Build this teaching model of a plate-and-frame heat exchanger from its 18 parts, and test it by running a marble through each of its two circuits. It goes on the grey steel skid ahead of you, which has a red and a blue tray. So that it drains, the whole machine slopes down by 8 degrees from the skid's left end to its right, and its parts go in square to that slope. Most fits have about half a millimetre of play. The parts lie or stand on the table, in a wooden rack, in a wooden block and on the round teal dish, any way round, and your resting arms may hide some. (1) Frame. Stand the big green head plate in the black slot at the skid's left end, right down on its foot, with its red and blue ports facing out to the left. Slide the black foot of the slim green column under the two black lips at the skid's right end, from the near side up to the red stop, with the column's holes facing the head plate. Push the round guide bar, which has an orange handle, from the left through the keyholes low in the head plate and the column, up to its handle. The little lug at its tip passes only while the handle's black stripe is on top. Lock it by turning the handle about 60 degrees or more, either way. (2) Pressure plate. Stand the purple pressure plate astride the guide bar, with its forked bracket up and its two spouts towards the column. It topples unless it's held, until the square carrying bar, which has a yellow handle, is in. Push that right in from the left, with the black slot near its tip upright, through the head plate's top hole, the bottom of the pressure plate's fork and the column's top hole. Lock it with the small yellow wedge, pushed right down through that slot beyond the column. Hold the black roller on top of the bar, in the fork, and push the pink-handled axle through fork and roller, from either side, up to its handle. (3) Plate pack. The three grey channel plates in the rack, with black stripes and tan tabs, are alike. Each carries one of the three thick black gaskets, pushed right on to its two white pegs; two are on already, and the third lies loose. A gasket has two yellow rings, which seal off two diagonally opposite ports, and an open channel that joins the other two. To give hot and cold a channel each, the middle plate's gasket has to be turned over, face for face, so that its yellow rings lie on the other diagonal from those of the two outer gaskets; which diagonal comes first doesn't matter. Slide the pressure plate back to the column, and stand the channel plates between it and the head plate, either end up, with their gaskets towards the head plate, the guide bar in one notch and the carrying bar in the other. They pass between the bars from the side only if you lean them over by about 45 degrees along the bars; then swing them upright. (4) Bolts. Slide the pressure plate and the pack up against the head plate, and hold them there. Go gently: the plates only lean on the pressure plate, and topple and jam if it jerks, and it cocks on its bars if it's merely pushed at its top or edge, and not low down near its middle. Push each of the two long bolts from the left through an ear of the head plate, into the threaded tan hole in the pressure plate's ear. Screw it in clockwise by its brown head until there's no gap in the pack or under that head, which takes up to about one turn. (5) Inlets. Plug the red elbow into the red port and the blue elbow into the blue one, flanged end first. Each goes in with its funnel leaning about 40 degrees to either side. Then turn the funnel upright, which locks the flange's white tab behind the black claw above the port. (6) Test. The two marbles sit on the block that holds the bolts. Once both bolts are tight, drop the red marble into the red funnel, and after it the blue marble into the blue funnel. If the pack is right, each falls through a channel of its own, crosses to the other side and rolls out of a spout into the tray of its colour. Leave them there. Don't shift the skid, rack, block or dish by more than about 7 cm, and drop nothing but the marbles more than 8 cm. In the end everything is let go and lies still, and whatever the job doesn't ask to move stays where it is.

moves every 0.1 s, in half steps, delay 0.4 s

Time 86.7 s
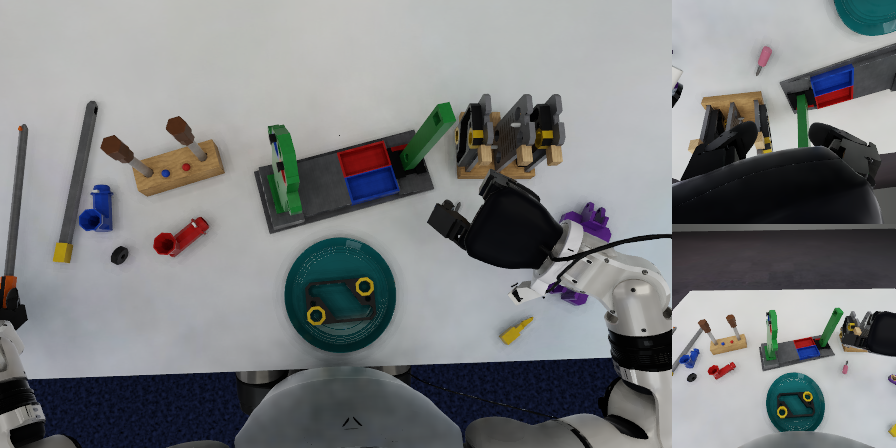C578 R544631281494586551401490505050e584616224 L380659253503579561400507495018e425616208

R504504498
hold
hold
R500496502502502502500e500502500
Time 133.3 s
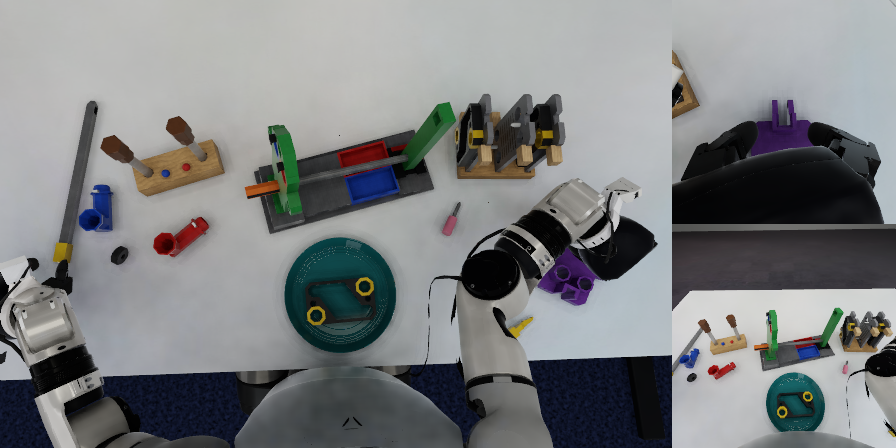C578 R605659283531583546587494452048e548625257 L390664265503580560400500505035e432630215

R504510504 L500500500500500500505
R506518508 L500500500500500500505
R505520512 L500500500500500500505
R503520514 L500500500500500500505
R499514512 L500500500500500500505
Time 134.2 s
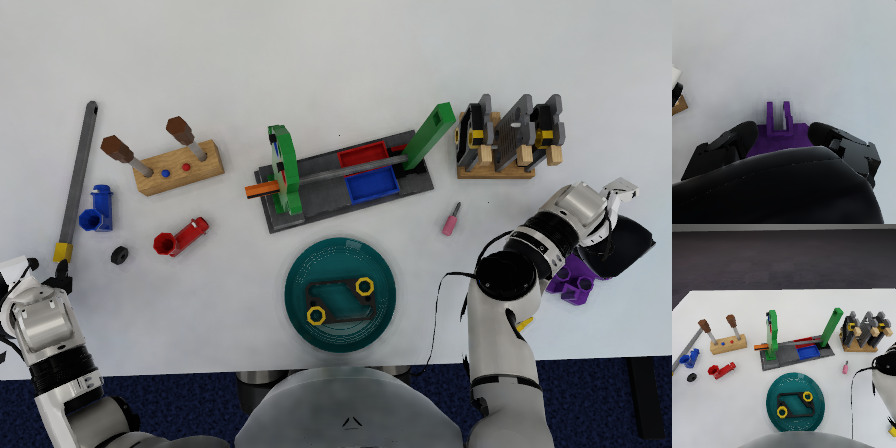C578 R607662284532583545587493451048e552624256 L390663265503580560400500505035e432630215

R496506510502500502489 L500500500500500500505
R498504508502500502489 L500500500500500500505
R498502508502500502471 L500500500500500500505
R496502506502500502476 L500500500500500500505
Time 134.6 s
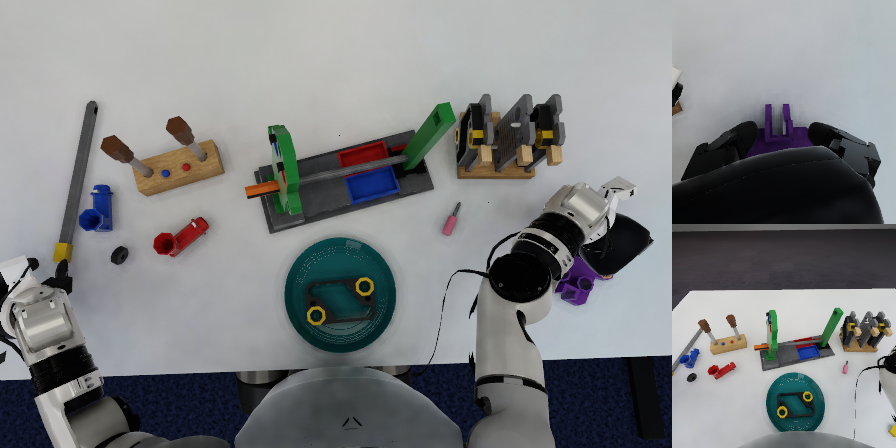C578 R608665286532583545587493451048e555623256 L390663265503580560400500505035e432630215

R494500506502500502484 L500500500500500500505
R496500506502500502493 L500500500500500500505
R496500504502500502493 L500500500500500500505
R496500506502500502493 L500500500500500500505
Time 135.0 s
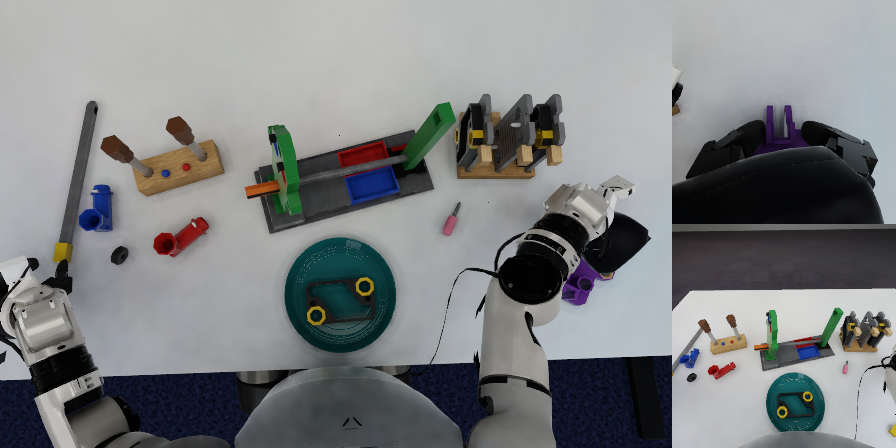C578 R608665286532584545587493451026e557622255 L390663265503580560400500505035e432630215

R496500504502500502483 L500500500500500500505
R498500502 L500500500500500500505
L500500500500500500505
L500500500500500500505
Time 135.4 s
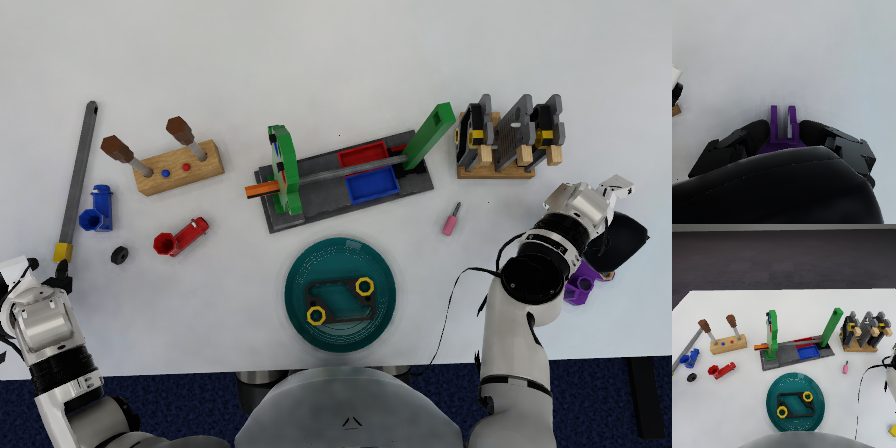C578 R608665286532583545587493451026e557622255 L390663265503580560400500505035e432630215

L500500500500500500505
L500500500500500500505
L500500500500500500505
L500500500500500500505
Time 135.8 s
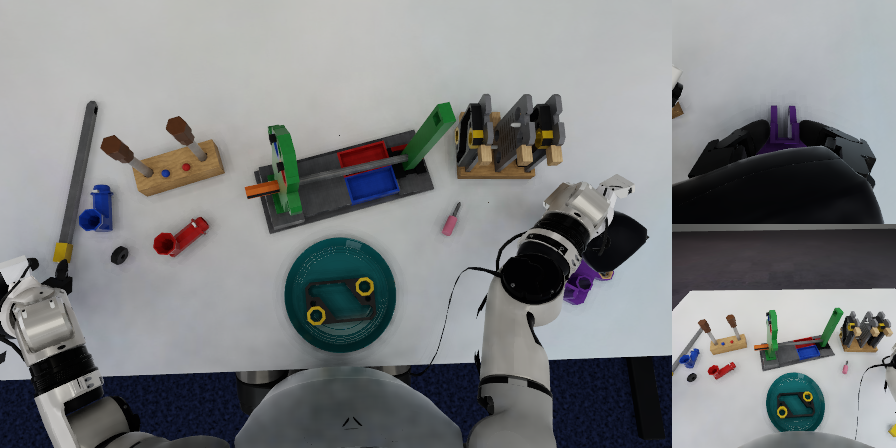C578 R608665286531583545587494451026e557622255 L390663265503580560400500505035e432630215

L500500500500500500505
L500500500500500500505
L500500500500500500505
L500500500500500500505
L500500500500500500505
L500500500500500500505
R500490500 L500500500500500500505
R500480500 L500500500500500500505
R502462498 L500500500500500500505
R506446494 L500500500500500500505
R506450494 L500500500500500500505
R506460492 L500500500500500500505
R506478494 L500500500500500500505
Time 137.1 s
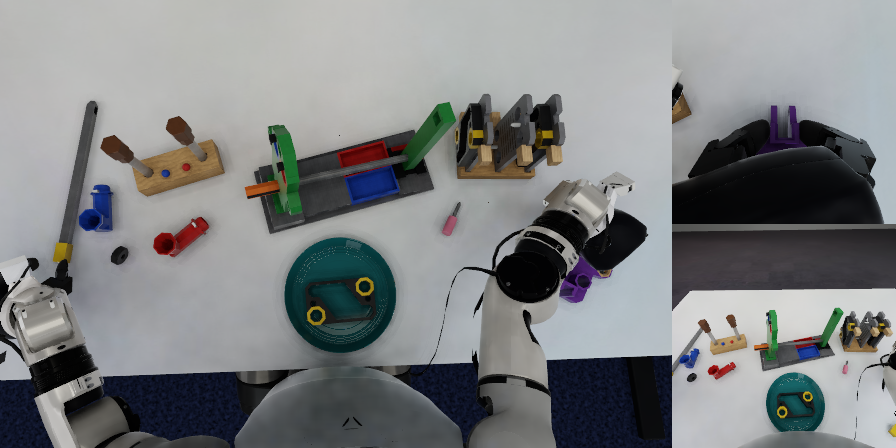C578 R607663287530584546587496452026e556621256 L390663265503580560400500505035e432630215

R506488496 L500500500500500500505
R506494496 L500500500500500500505
R506494496 L500500500500500500505
R506494496 L500500500500500500505
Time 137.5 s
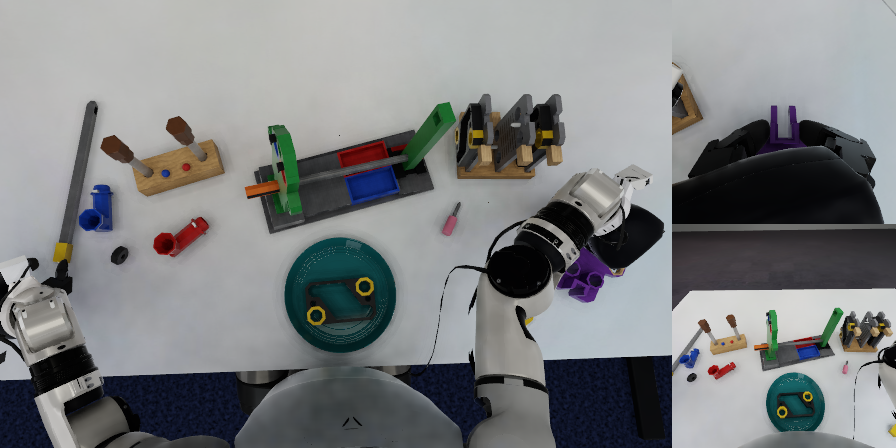C578 R607656287530584546587496451026e553619258 L390663265503580560400500505035e432630215

R506494496 L500500500500500500505
R504496498 L500500500500500500505
R504496498 L500500500500500500505
L500500500500500500505
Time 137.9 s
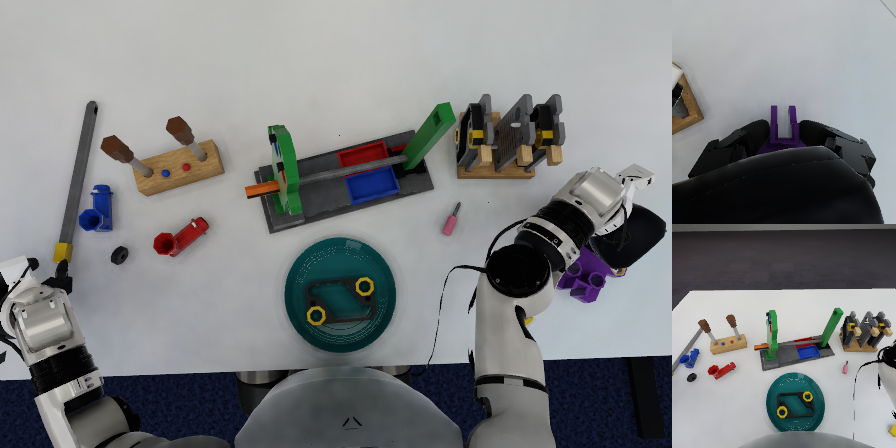C578 R607656287530584546587496452026e553619258 L390663265503580560400500505035e432630215

L500500500500500500505
L500500500500500500505
L500500500500500500505
L500500500500500500505
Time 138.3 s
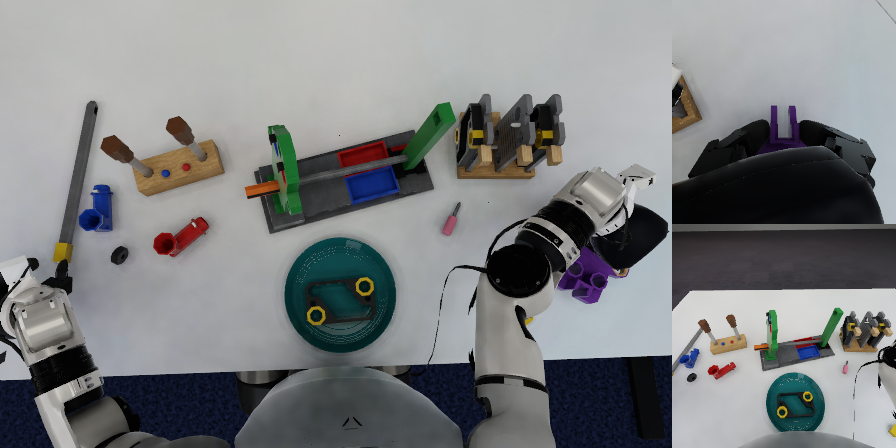C578 R607655287531584546587495451026e553619258 L390663265503580560400500505035e432630215

R500488500 L500500500500500500505
R498476500 L500500500500500500505
R500456500 L500500500500500500505
R498442498 L500500500500500500505
R498448498 L500500500500500500505
R500458496 L500500500500500500505
R500478498 L500500500500500500505
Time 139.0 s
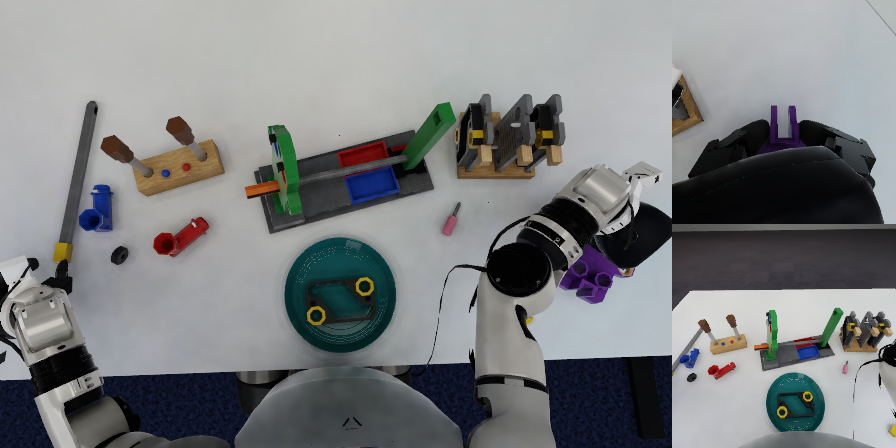C578 R608652287531583545587494451026e553618258 L390663265503580560400500505035e432630215

R498492498 L500500500500500500505
L500500500500500500505
L500500500500500500505
R498504502 L500500500500500500505
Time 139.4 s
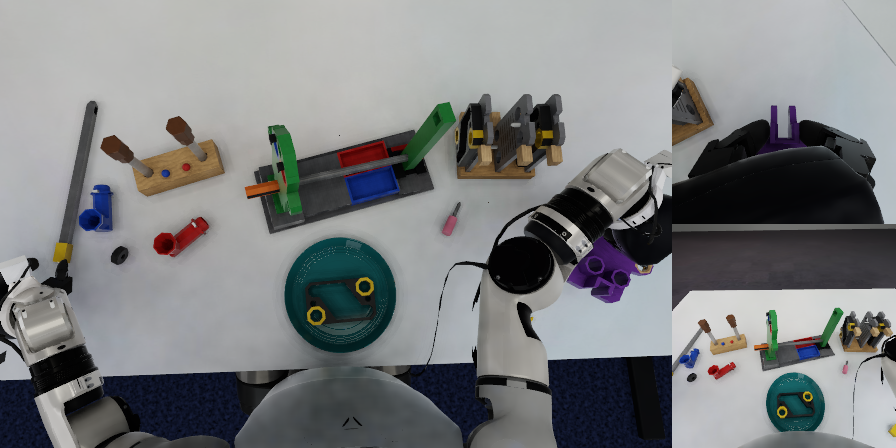C578 R608643287531583546587494451026e553614259 L390663265503580560400500505035e432630215

R498504502 L500500500500500500505
R498504502 L500500500500500500505
L500500500500500500505
L500500500500500500505
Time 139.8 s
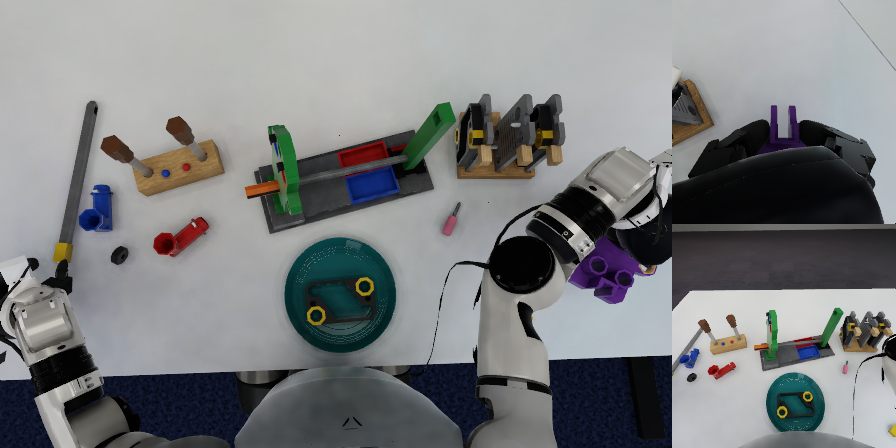C578 R608642286531583545587494451026e553613259 L390663265503580560400500505035e432630215

Re498504500 L500500500500500500505
R500500502504500500490e498504500 L500500500500500500505
R504498506508500500490e500506498 L500500500500500500505
R508494508514500499490e502506498 L500500500500500500505
R509492512518500499490e502506498 L500500500500500500505
R513488515522500497490e504508498 L500500500500500500505
R513486521526498497490e506508496 L500500500500500500505
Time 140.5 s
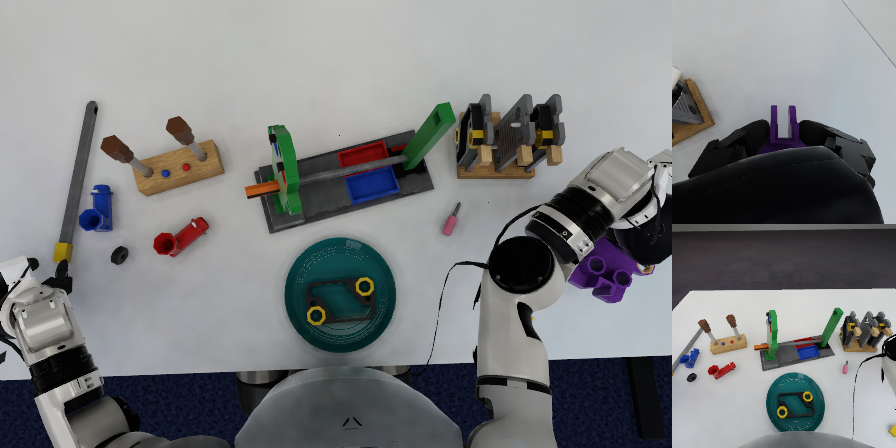C578 R608643287531583546587495451026e553614259 L390663265503580560400500505035e432630215

R517480523528498495490e508510494 L500500500500500500505
R517472527532496494490e508510494 L500500500500500500505
R517466531536496492490e508510494 L500500500500500500505
R516460535540494492490e508510494 L500500500500500500505
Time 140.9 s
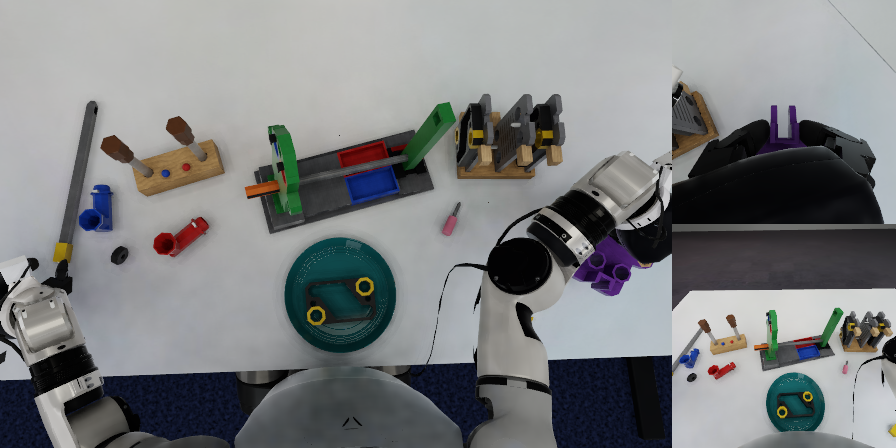C578 R609642289531577556587500451026e553615259 L390663265503580560400500505035e432630215

R514452539544490492490e510510492 L500500500500500500505
R512444539547488490490e510512492 L500500500500500500505
R506436542549484488490e510514490 L500500500500500500505
R500428546551482486490e510514490 L500500500500500500505
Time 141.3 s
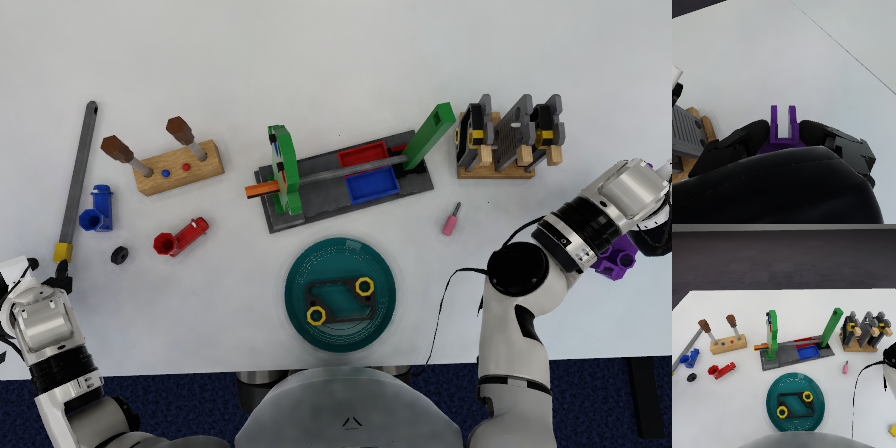C578 R611638293532566568588505453026e554617258 L390663265503580560400500505035e432630215

R492420548553478485490e512514491 L500500500500500500505
R482414547555474485490e513514489 L500500500500500500505
R472408547555468485490e513514489 L500500500500500500505
R460402544555464485490e513514489 L500500500500500500505
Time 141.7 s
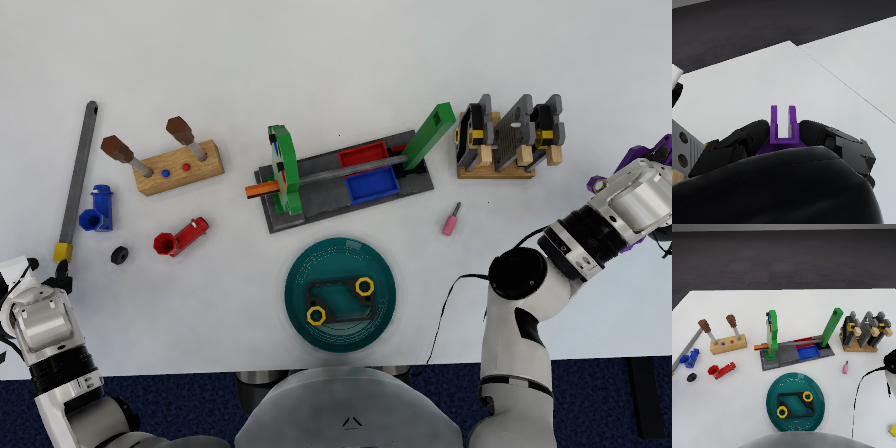C578 R613630300530545584592511462026e556619257 L390663265503580560400500505035e432630215

R446400541553460485490e513514489 L500500500500500500505
R430402537553456485490e513514487 L500500500500500500505
R416404530553452485490e513516487 L500500500500500500505
R405408523551448486490e513516485 L500500500500500500505
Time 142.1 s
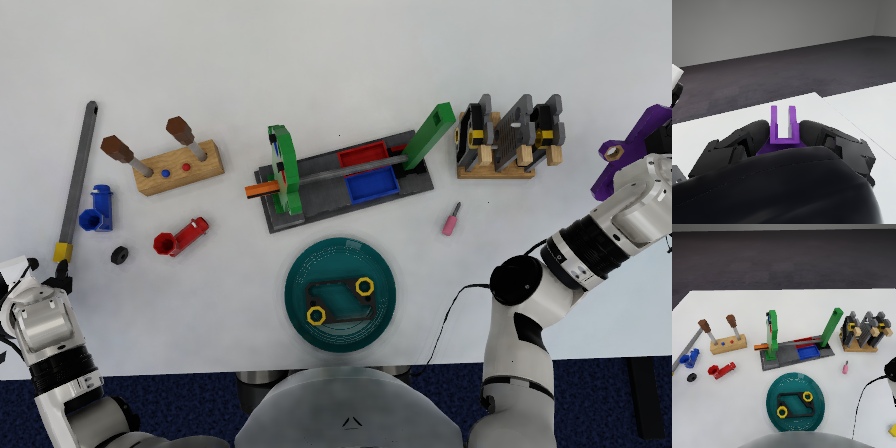C578 R610617308518516597597511480026e558622255 L390663265503580560400500505035e432630215

R393412515547446490490e513512487 L500500500500500500505
R384420504544442492490e513512487 L500500500500500500505
R376430494540438494490e513512485 L500500500500500500505
R373438484538436498490e513512485 L500500500500500500505
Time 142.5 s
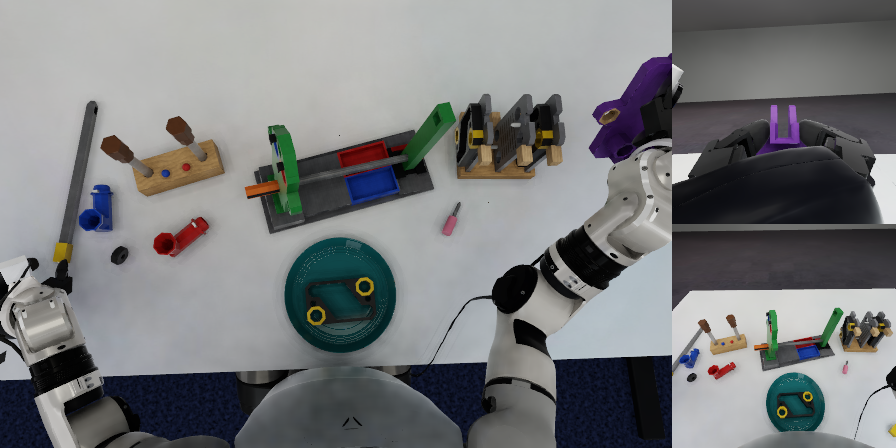C578 R598603315493487599600504508026e560625252 L390663265503580560400500505035e432630215

R369446474534434500490e511512485 L500500500500500500505
R370456464528434503490e511512485 L500500500500500500505
R374466454524434505490e511512485 L500500500500500500505
R379474444520434509490e511512483 L500500500500500500505
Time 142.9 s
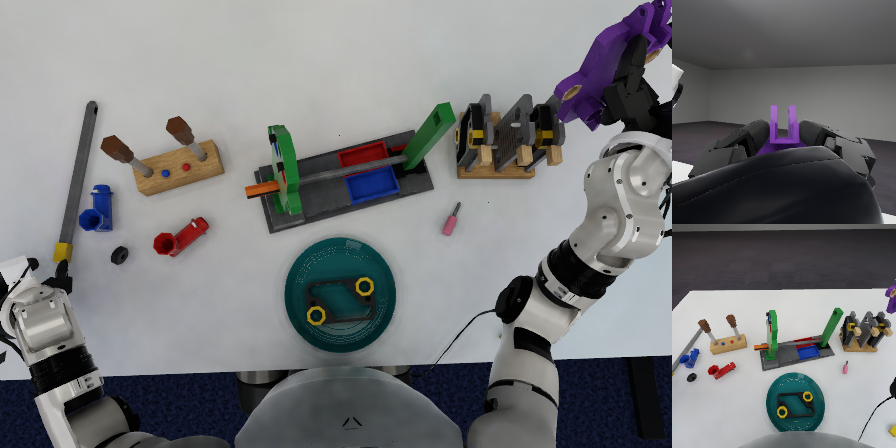C578 R577592317459468585591493541026e562627249 L390663265503580560400500505035e432630215

R387482436515434513490e511512483 L500500500500500500505
R395484431511436515490e511510483 L500500500500500500505
R405488429507438516490e509508484 L500500500500500500505
R417490428505442518490e509508484 L500500500500500500505
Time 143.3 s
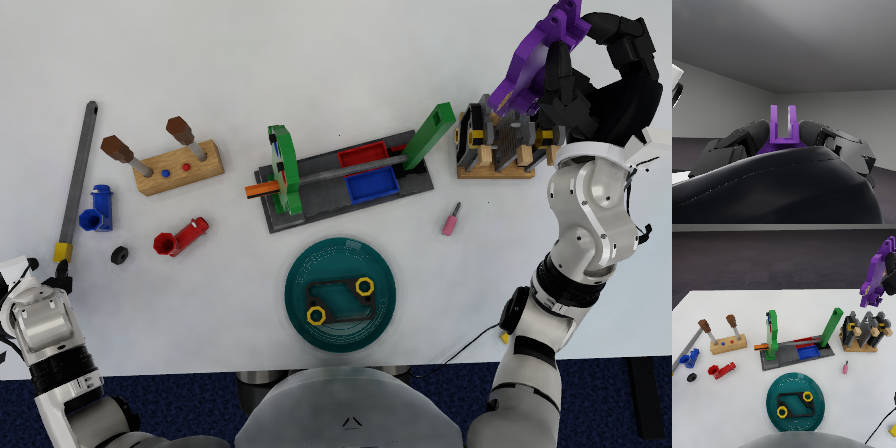C578 R553587312430458558568486572026e564630247 L390663265503580560400500505035e432630215

R430492426501446518490e509508484 L500500500500500500505
R441492427499448520490e509508484 L500500500500500500505
R449492429495452520490e507506486 L500500500500500500505
R459492436493456520490e507506486 L500500500500500500505
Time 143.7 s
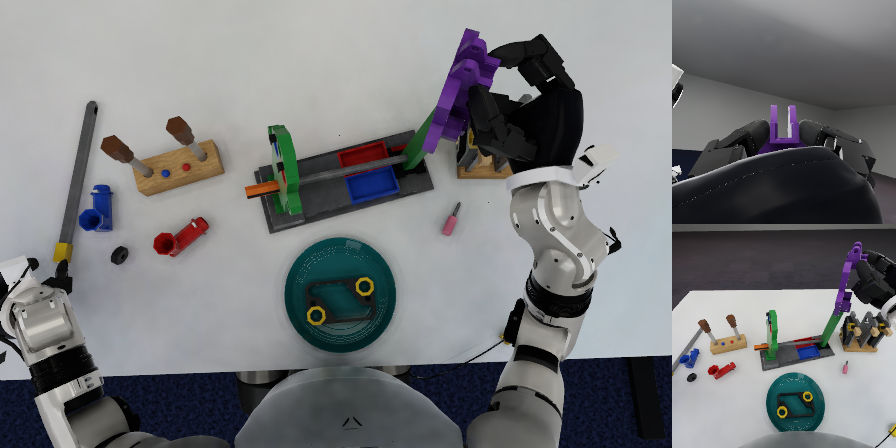C578 R533588302417452527537487592026e565632244 L390663265503580560400500505035e432630215

R469492440493462520490e507506488 L500500500500500500505
R479492447493466518490e507506488 L500500500500500500505
R484490453493472518490e504504490 L500500500500500500505
R490488461495476516490e504504492 L500500500500500500505
